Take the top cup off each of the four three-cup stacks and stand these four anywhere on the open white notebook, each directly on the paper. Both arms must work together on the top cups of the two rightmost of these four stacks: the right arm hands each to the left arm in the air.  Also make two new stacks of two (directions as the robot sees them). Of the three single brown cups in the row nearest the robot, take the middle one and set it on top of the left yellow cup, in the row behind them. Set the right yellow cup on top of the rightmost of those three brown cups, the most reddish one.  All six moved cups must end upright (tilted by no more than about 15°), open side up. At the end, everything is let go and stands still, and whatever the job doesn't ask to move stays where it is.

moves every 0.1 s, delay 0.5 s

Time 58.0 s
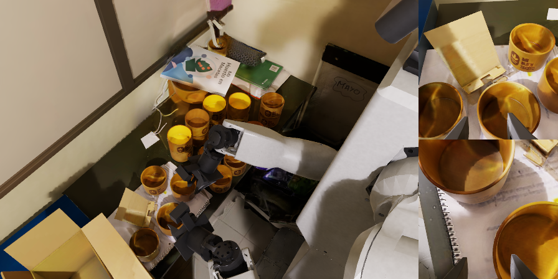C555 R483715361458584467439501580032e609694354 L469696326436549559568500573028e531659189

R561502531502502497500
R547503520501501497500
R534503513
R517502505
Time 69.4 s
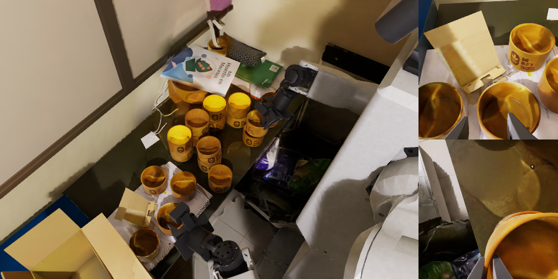C555 R541710413461589475443498582006e661678386 L469696326436549559568500573028e531659189

R503503500500500499519
R502502501
R502502501
R501502501
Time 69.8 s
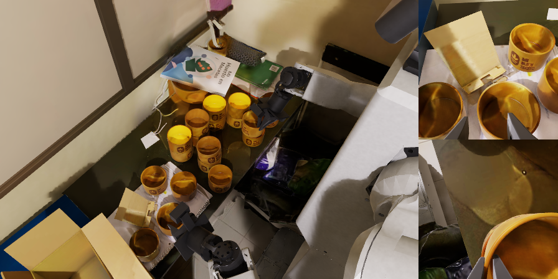C555 R538712415460589476444497583008e659679386 L469696326436549559568500573028e531659189

hold
R505490503
R509480505
R515467509
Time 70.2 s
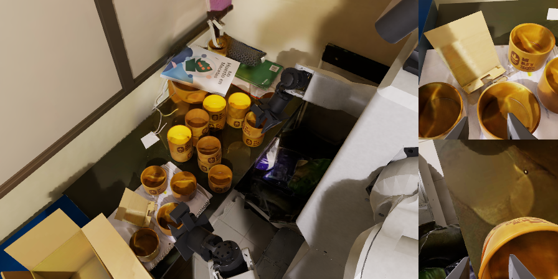C555 R539712414460589476444497583028e660678386 L469696326436549559568500573028e531659189

R518461511
R516466509
R512474506e515482519
R507487502e511487514
R505497501
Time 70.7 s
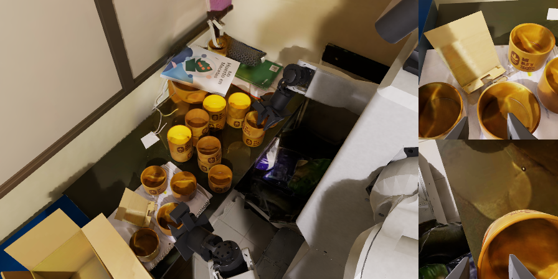C555 R541708416460589477444497583028e661677388 L469696326436549559568500573028e531659189

hold
hold
hold
hold
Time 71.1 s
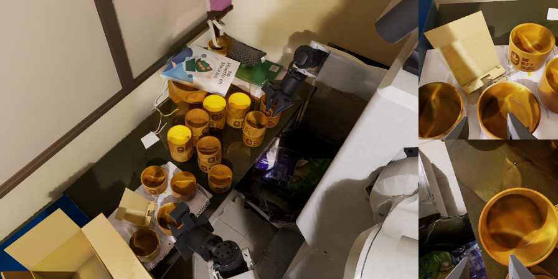C555 R546695419460589476444497583028e665672393 L469696326436549559568500573028e531659189

hold
hold
hold
hold
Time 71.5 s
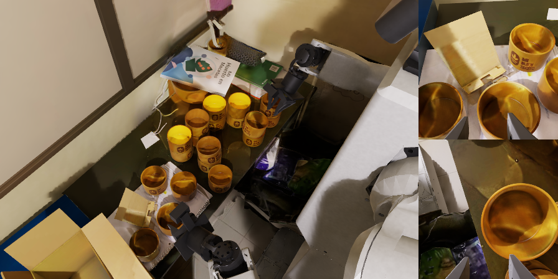C555 R547695419461589477444497583028e667670395 L469696326436549559568500573028e531659189

hold
hold
hold
hold
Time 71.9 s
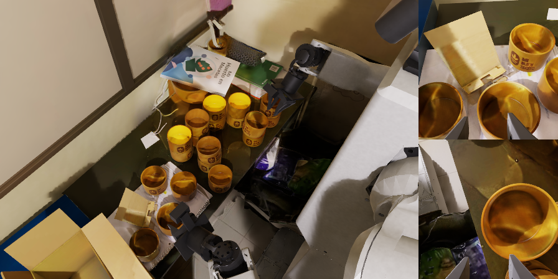C555 R547695419461589477444497583028e667670395 L469696326436549559568500573028e531659189

hold
hold
hold
hold
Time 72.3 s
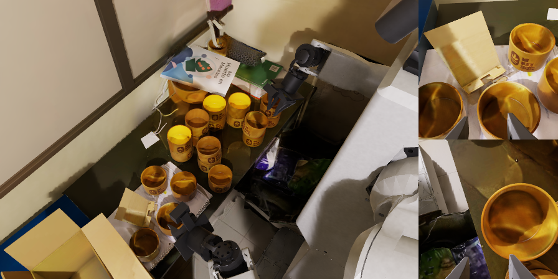C555 R547695419461589477444497583028e667671395 L469696326436549559568500573028e531659189

done
